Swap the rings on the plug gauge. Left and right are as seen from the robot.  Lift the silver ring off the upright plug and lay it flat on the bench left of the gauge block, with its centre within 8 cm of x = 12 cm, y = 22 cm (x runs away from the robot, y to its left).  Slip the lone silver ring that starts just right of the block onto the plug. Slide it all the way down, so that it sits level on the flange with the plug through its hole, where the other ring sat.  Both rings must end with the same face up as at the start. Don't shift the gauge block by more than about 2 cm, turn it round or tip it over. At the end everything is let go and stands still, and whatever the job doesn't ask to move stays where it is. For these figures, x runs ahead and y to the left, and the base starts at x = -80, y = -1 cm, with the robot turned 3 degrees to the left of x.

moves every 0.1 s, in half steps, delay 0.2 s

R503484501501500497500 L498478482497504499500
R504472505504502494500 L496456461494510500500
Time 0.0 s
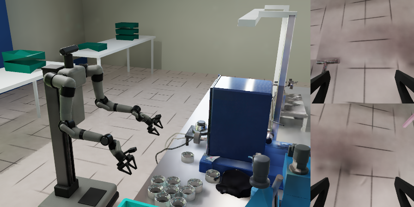C519 R471743638567566466472480406089e363687683 L515741771575566489469520407089e400688797

R511438509506502492500 L495424432491512499500
R511420513506502494500 L492408415490514501500
R516408516504502494500 L493396406491514499500
R514408512504504494500 L499388406491512497500
R516406512504504492500e516500512 L497388404491512497500
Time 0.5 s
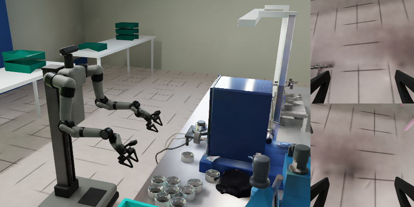C519 R473730640569565468470485406089e363688684 L513727760573566481462516409089e400687796

R521400512505502490500e523498514 L495390407491510497500
R519402515506502492500 L496388409491510497500
R517402513504502492500 L496388409491512497500
R519400513503502491500 L496386409491512497500
R519400513506502492500 L494386409491512497500e537472440
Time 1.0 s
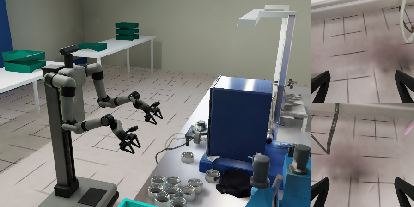C519 R477705643572562469467491406089e368687686 L511700735570564468452509413089e408683788

R519402513506502492500 L493386406491512497500e538468433
R521398514505502490500 L492386404491512497500
R516424512504502492500 L493386406491514497500
R511452507504502492500 L492390408491512499500
R503480503503502495500e512500517 L491412427491512499500
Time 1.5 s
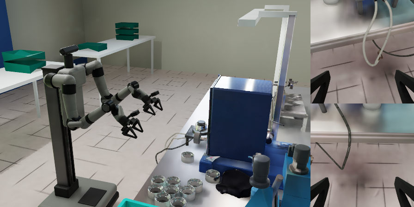C519 R482682646576558470465498406089e376683686 L510675713567560457444503417089e416676775

Re505502515 L491430440491514499500
R497502503 L495466470497508499500
R497504503 L495490485
R499504503 L496498495
L497498497
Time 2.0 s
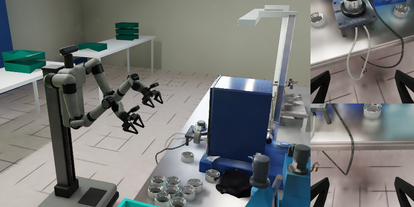C519 R482679647577557470464500407089e379683688 L509661703565557450439500421089e422668767

L497496497
L497498497
L499496496
L499496496
hold
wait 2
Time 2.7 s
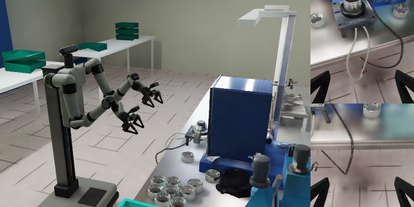C519 R482679646577557470464500407089e380683688 L509661702565557449438500421089e422668767

hold
B505499500
B510498500
B514497500
B518496500
B519495500
B519495500
B519495500
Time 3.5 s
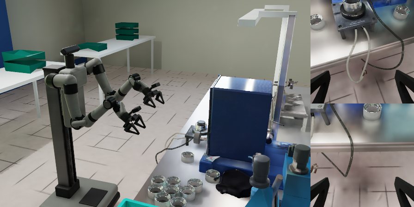C519 R485679645577557470464500407089e382683687 L512661701565557449438500421089e425668766

B519495500
B519495500
B519495500
B519495500
B519495500
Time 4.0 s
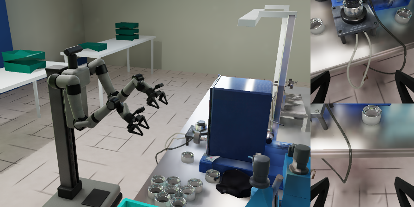C519 R491679642577557470464500407089e388683684 L517661697565557449438500421089e431668763

B519495500
B519496500
B519496500
B519496500
B519495500
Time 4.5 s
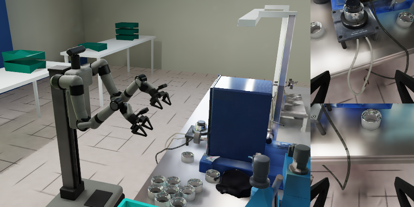C519 R496679639577557470464500407089e393683681 L522661695565557449438500421089e436668760

B519495500
B519495500
B519495500
B519495500
B519495500
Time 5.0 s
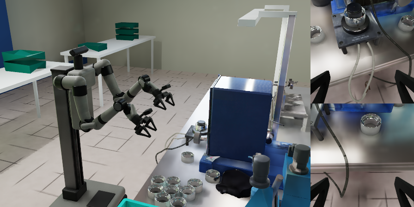C519 R502679636577557470464500407089e399683678 L528661692565557449438500421089e442668757

B519495500
B519495500
B519495500
B519495500
B520495500
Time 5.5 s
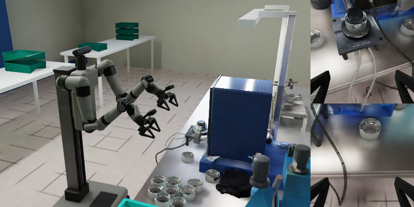C519 R507679633577557470464500407089e404683675 L534661689565557449438500421089e447668754

B520495500
B520495500
B519495500
B519495500
B519495500
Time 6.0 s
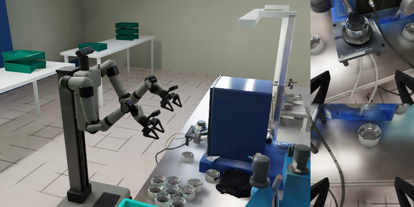C519 R513679630577557470464500407089e410683672 L539661685565557449438500421089e453668751

B519495500
B519495500
B519495500
B519496500
B519496500
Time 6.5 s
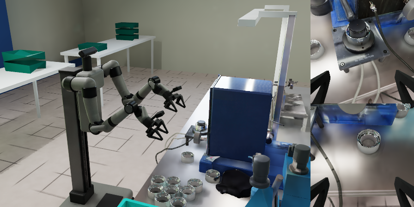C519 R518679627577557470464500407089e415683669 L545661682565557449438500421089e458668748

B519496500
B519495500
B519495500
B519495500
B519495500
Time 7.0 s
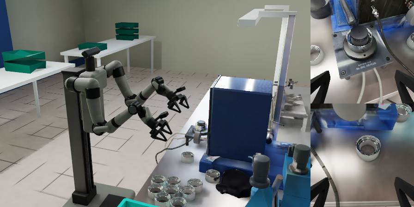C519 R523679624577557470464500407089e420683666 L550661680565557449438500421089e463668745

B519495500
B519495500
B519495500
B515496500
B510497500
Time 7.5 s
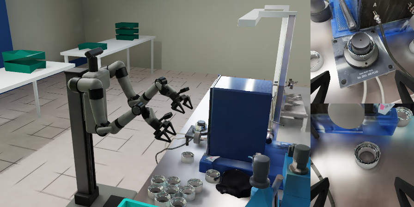C519 R528679621577557470464500407089e425683663 L555661677565557449438500421089e468668742

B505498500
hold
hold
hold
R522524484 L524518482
